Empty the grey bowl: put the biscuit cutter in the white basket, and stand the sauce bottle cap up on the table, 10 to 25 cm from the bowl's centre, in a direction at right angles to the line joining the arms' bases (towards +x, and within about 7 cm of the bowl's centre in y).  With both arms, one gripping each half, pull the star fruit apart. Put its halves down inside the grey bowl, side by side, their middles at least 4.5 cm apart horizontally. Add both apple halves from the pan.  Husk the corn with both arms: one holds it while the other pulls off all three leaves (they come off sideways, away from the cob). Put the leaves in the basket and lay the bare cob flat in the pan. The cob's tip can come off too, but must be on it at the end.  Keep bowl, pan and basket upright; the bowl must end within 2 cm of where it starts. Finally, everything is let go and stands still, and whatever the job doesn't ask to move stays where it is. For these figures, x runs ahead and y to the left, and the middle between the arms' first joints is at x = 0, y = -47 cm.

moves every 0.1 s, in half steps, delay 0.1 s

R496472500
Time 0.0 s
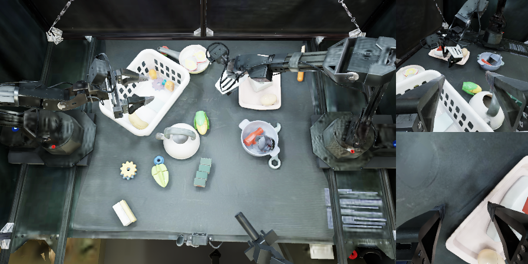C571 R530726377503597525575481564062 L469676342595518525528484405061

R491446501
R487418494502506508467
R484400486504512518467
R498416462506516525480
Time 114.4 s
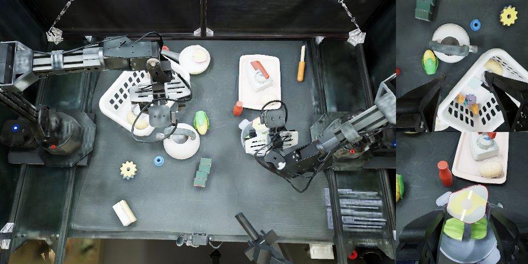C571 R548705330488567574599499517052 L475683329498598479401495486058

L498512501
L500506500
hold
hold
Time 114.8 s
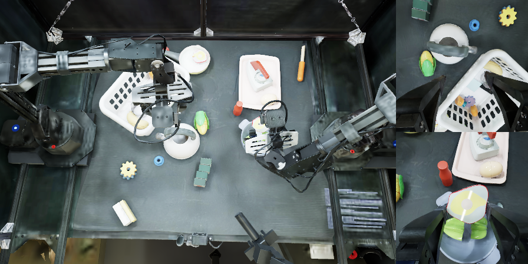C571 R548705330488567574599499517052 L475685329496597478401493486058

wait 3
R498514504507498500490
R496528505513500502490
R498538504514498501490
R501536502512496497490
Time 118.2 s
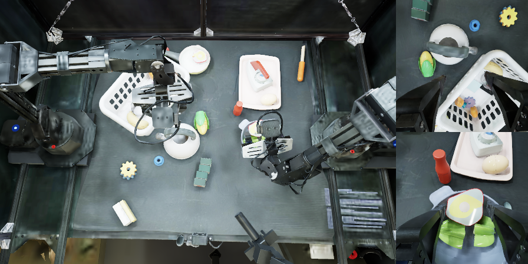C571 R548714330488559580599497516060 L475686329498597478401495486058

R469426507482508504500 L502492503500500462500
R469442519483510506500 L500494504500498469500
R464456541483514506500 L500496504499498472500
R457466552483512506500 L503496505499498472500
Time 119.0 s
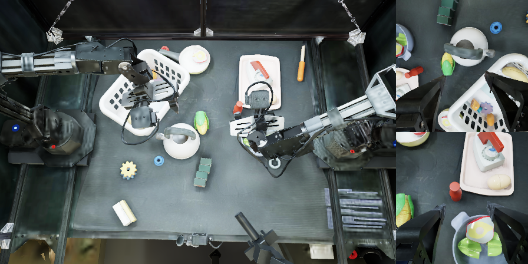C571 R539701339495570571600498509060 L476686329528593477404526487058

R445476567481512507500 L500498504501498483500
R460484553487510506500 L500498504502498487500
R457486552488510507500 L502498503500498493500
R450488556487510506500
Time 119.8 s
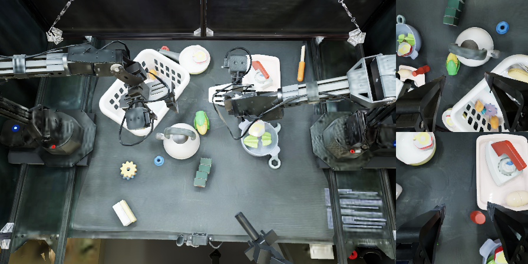C571 R526699358502581558600499498060 L476686329537590477407534486058

R444494572484512505500 L499500503
R458492558490512506500
R460498557488512507500
R452502560487510506500
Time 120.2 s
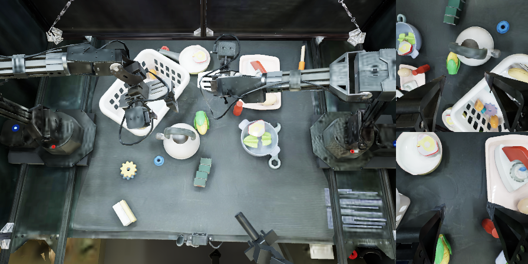C571 R519701367505586551600499492060 L476686329537590478407535486058

R446506573484512505500
R464500560489512505500
R463504558490512506500
R454510559490510506500
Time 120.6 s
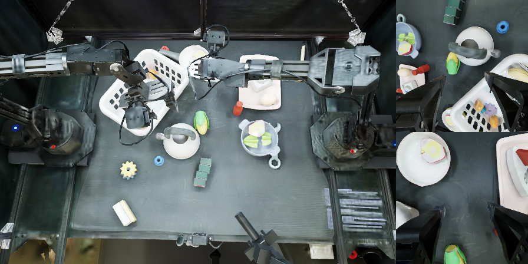C571 R513704376509590543599497486060 L476686329537590477407535486058

R448518567487512506500
R463506558493510507500
R466508556493510507500
R463508554493510507500
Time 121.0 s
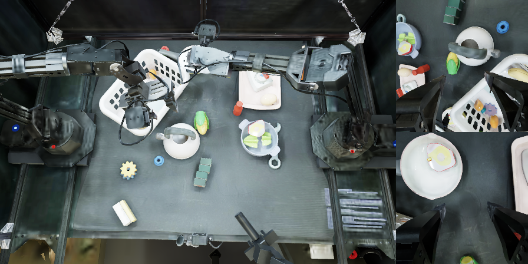C571 R507710383512592537598494482060 L476686329537590478407535486058

R463512554491510505500
R468510548494508506500
R474498537497506507500
R478490532497506507500
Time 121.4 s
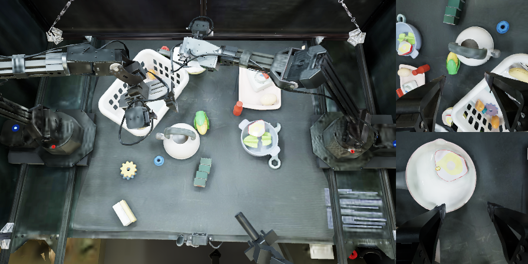C571 R502716391515594531597492477060 L476686329537590478407535486058

R480488533497506507500
R481486530498504508500
R483486529500504507500
R483484529501504509500
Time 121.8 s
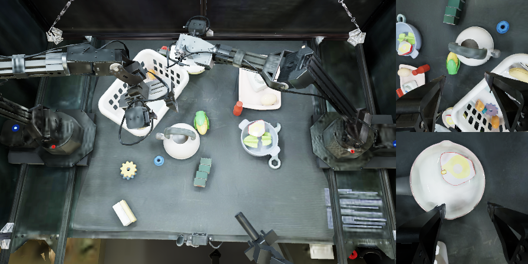C571 R500719393516595528596491475060 L476686329537590478407535486058

R485482528501504509500
R486480530501504509500
R489480528500504507500
R490476522502504508500
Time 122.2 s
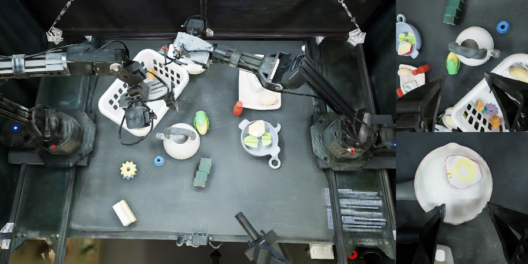C571 R498721395516595526596490474060 L476686329537590478407535486058

R491472520502502508500
R492472517502502508500
R493470519504502510500
R493472516504502510500
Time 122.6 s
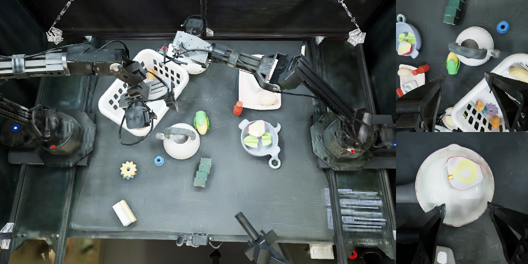C571 R498721396517595525596490474060 L476686329537590478407535486058

R496472517502502508500
R498476508
R496478505
R494482501
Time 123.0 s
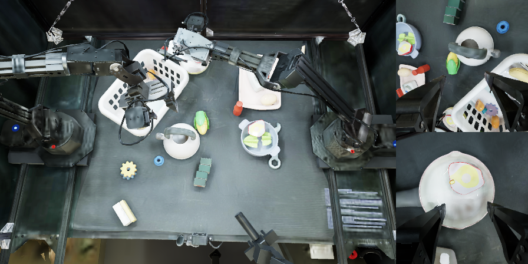C571 R497720398515596525596492473060 L476686329537590478407535486058

R497490499
R499496498
hold
hold
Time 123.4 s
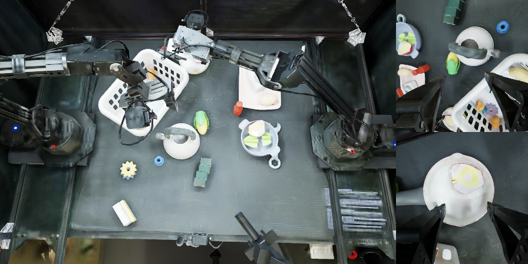C571 R497718398514596526596494472060 L476686329537590478407535486058

R501504497
hold
R504510507502506499500
R509516515504514500500
R512530519504512500500
R513542520502508499500
R512552516
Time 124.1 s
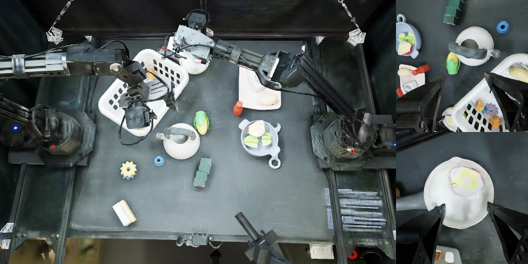C571 R497718399514595527595496468060 L476686329537590478407535486058

R512554516
R513548510
R515546509499502494500
R516546511499502494500
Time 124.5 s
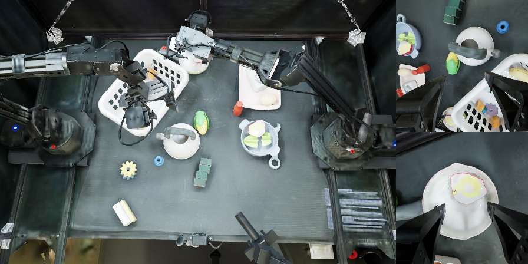C571 R498722402513595528595497468060 L476686329537590478407535486058

R512542509499502494500
R516536514499504494500
R516530514499502494500
R513526513
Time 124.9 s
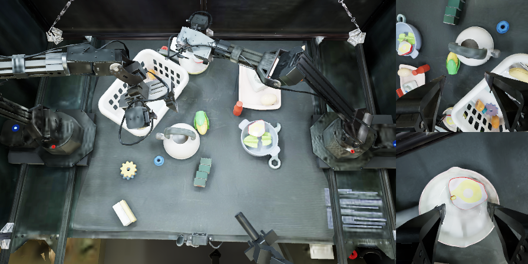C571 R499724403514595527594496467060 L476686329537590478407535486058

R514524515
R512522516
R512522519
R511522514
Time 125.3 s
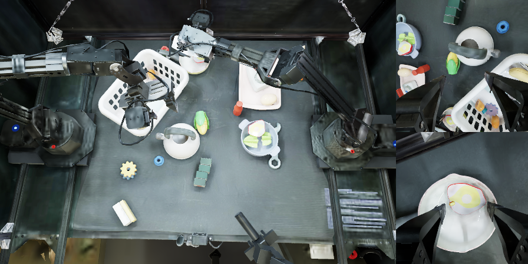C571 R500724405514595527594496467060 L476686329537590478407535486058

R508522509
R506522506
R507522503
R507524503
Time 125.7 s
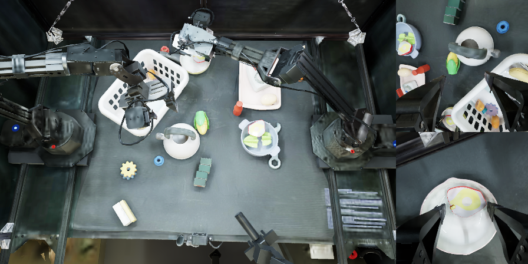C571 R501724406514595527594496467060 L476686329537590478407535486058

R507522503
R507520503498500497460
R504510502499502498460
R503508501500500500460
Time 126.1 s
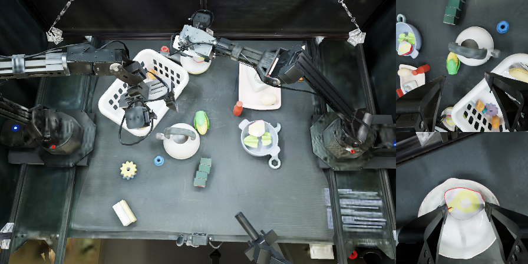C571 R501726406515595527594494467053 L476686329537590478407535486058

R503508501500500500460
R504506502499500498460
R504506500497502499460
R503508498
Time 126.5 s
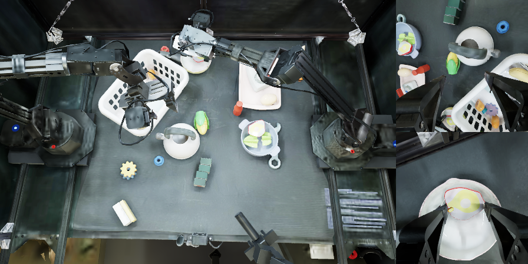C571 R501726407515595528594495467052 L476686329537590478407535486058

R503504501
R502504499
R502506499
R502506499
R502504499
R502506499
R504506500
R503504501
R502506499
R502504499
R502506499
R501476494
R501448490
R508426474497496499490
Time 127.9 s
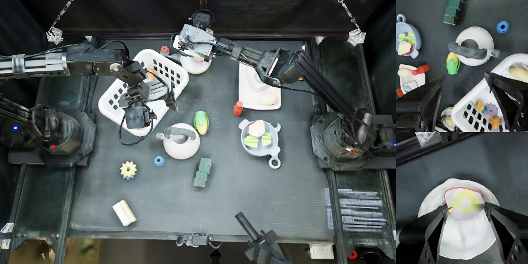C571 R502726406516595526594493466052 L476686329537590478407535486058

R510414459496492505490
R508412453497492507490
R512420443495490508490
R520434429493488504490
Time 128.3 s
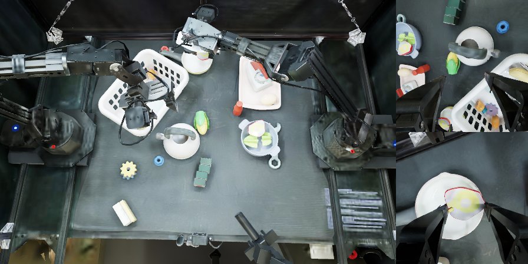C571 R506717402517596523594491468052 L476686329537590478407535486058

R520432422494488506490
R510446433496490505490
R513452433496488505490
R521454428496488505490
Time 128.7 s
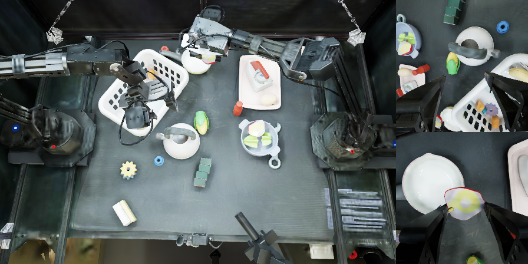C571 R510709393515597519596491472052 L476686329537590478407535486058

R525448419494488506490
R516458434496490505490
R516464431496490505490
R525470426493488504490
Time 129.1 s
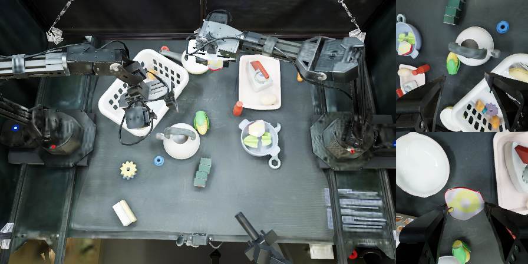C571 R515704383513598517597491476052 L476686329537590477407535486058

R529466414494488506490
R521474431494490506490
R521480431496490505490
R528486424495490503490
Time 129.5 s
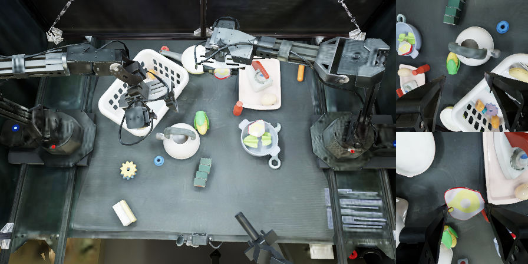C571 R520701373511598514598492481052 L476686329537590477407535486058

R534484414493488504490
R521486428495490503490
R524490431496492505490 L511512507499500506500
R529496426493492504490 L521524511499500510500
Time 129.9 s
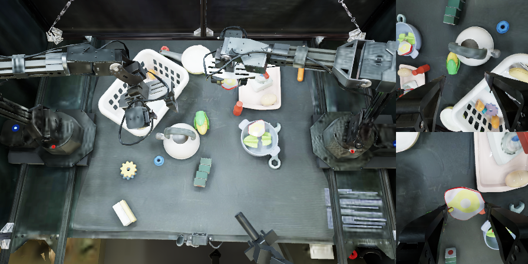C571 R526699362509599511599492486052 L476686329537590477407534486058

R536496414493490504490 L530532514499500514500
R525496430495490503490 L523526514500500512500
R527500429495490503490 L529532517501500513500
R531504425493490504490 L540540523502500518500
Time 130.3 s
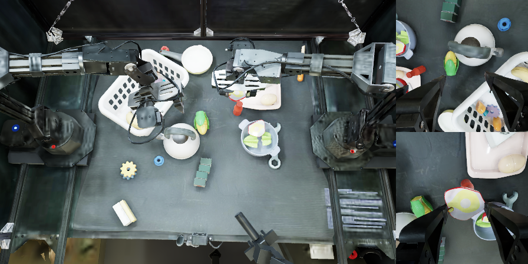C571 R531699352507599508599494490052 L480691331530592477405528486058

R536504414493490504490 L547550527501498521500
R527504434494492501490 L534538521501498516500
R528506431494490501490 L534538521502498518500
R535510427492490502490 L541542524501498521500
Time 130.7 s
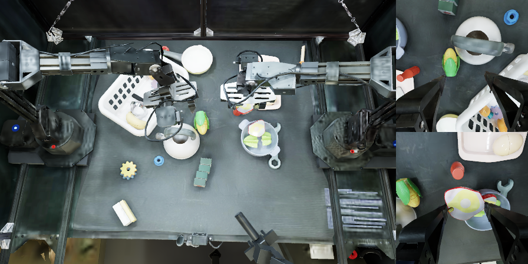C571 R536699341505600505600495494052 L486698335520595478402517486058

R539512415492490502490 L546550528500500523500
R529508433495492503490 L532538522501500516500
R530512434494490501490 L534536521502498515500
R532514433494490501490 L535534523502498515500
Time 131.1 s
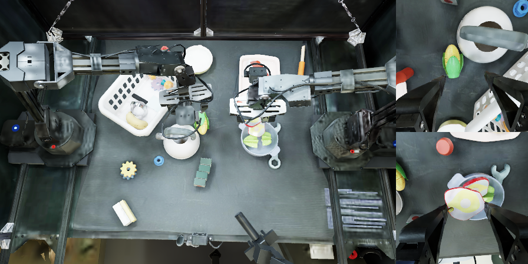C571 R542701330503600501600497498052 L493706338509597478401506487058

R532514431494490501490 L534536521502500518500
R528512438496492500490 L530528519502500515500
R521510454496494500490 L523520514502500511500
R519510462497494499490 L517514513501498506500
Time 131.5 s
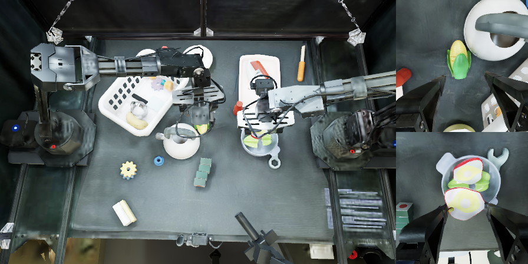C571 R546702322502600499600498502052 L498712341500598479401497486058

R518510465 L515510509501498506500
R516510469497496499490 L513508510
R514508470497494499490 L512506509500500504500
R514508473 L510504508500500504500
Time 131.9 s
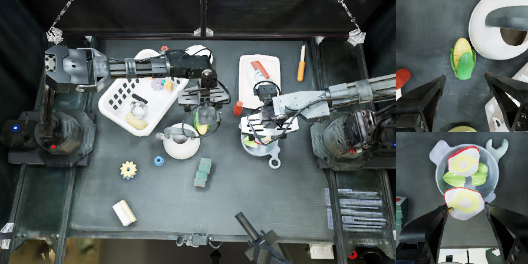C571 R548703318501600498600499503052 L500715342496598479401493486058

R514510473 L509504506500500504500
R514508473497496499490 L510502508500500504500
R513508475 L508500509
R511506479 L506498506
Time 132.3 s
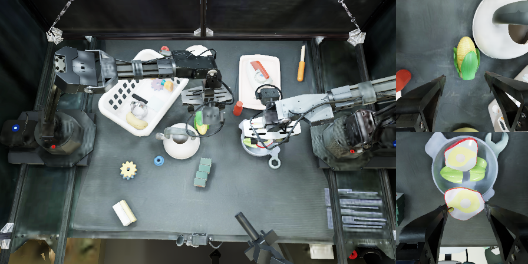C571 R549703315500600497600500504052 L502717343493597479401490486058

R507508484 L503494505
R507506489 L502492503
R507506489 L501492502
R505506490 L502490503
R505506490 L501494502
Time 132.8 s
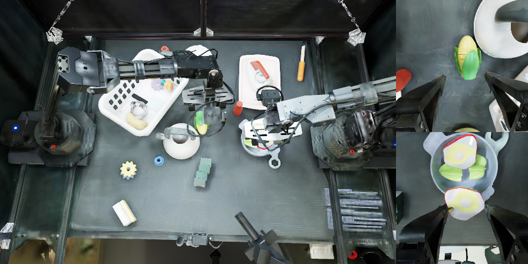C571 R550703314500600497600500504052 L502717344492597479402489486058

R504506491 L501494502
R504504495 L501494502
R503504498 L501496502
L500496500
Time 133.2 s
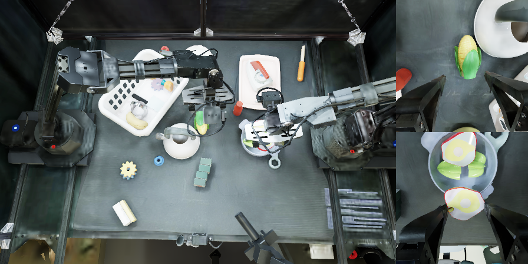C571 R550704313500600496600500505052 L502717344492597479402489486058

hold
hold
hold
hold
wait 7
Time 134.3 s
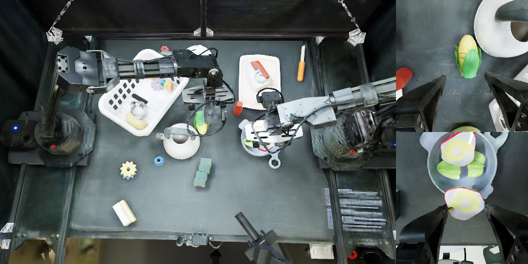C571 R551704313501600496600499505052 L503716344493597479402489486058

hold
R498506501493496500490
R498512501486494499490
R499520506477492498490
R497526511472492496490
R497530511475494497490
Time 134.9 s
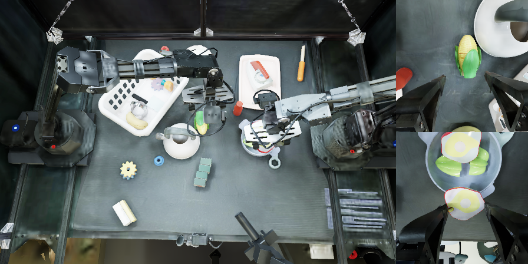C571 R551707312502599487599499512052 L503716344493597479402489486058

R498530508483498499490
R499526506488500500490
R498518504493500500490
R498514504
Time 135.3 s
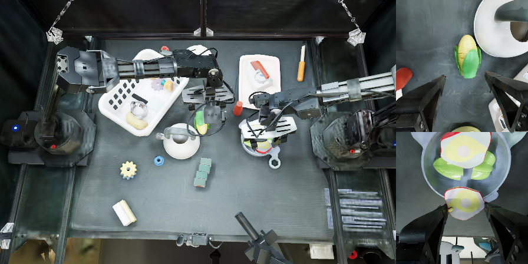C571 R550712313504597477599499515052 L502716344492597479402489486058

R499514506
R499516506
R499516506
R499516506
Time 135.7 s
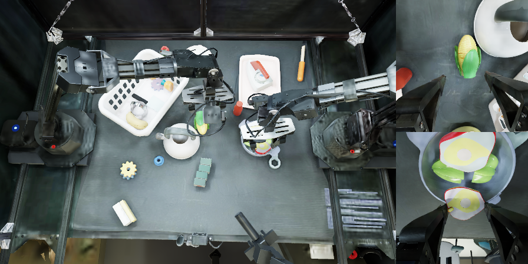C571 R550714313505597476599499515052 L502716344492597479402489486058

R499510506
R500504504
R499500506
R499500506
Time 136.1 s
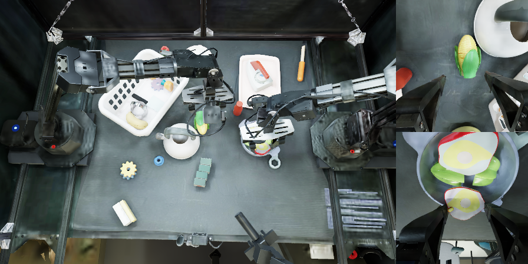C571 R550716313504597476599499515052 L502716344492597479402489486058

R499500506
R499500506
R499500506498500501514
R499500503498500501510
R501500502500500500509
hold
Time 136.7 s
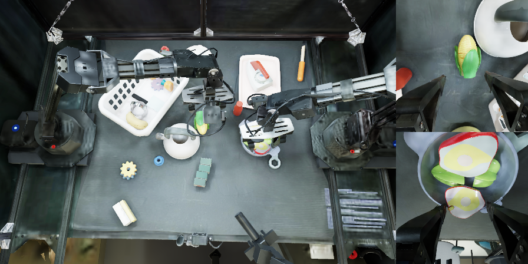C571 R550716313504597475599500515059 L502716344492597479402489486058

hold
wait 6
R500474500 L498522497500500504500
R499456503 L498538492499500506500
R493452504 L498544492500500507500
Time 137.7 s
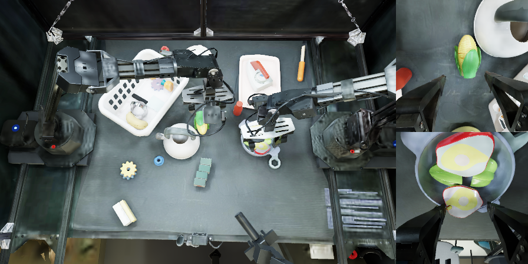C571 R551715313506597476599498515060 L502717344492597479402489486058

R489452505 L496550490500500507500
R488454507 L495548489
R488456507 L494544490
R490464506 L495540491
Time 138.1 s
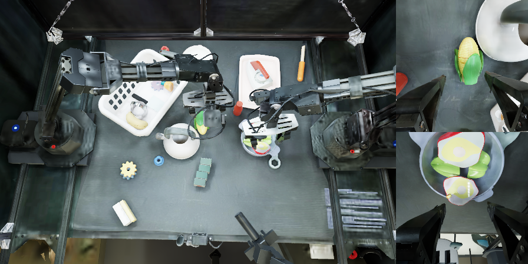C571 R551708314506597475599498516060 L502721343491597479402488485058

R486468504 L495536496
R489478505 L494536494
R488484503 L496536493
R488488503 L495536491
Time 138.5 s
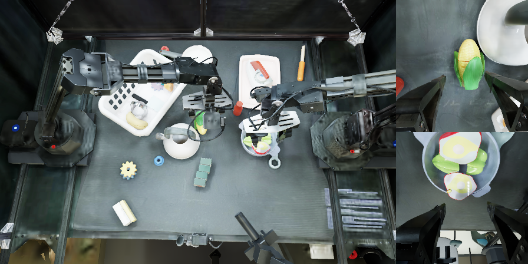C571 R552705314506597475599497516060 L502724342491597479402488485058

R488488503 L495536491
R488488503 L496530493
R488488503 L497526495
R491492501 L495524496
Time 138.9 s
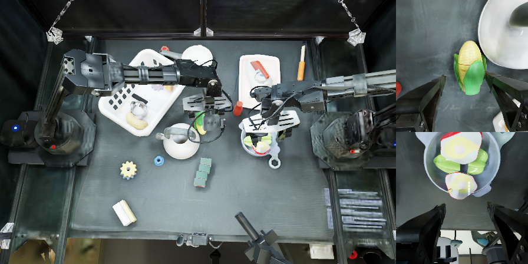C571 R551705314506597476599498516060 L502727342491597479402488485058

R494496501 L495520496
L495520496
L496520498
L496516498
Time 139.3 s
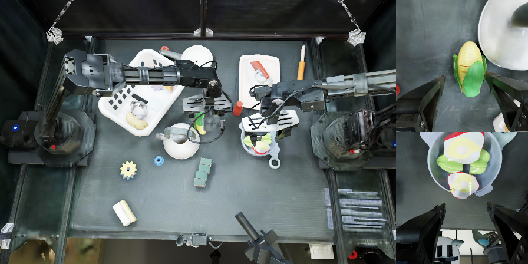C571 R550704315504597476599499515060 L501728342490597479402487485058

L499512498
L499510498
L501508497498500501460
L499508498499500503460
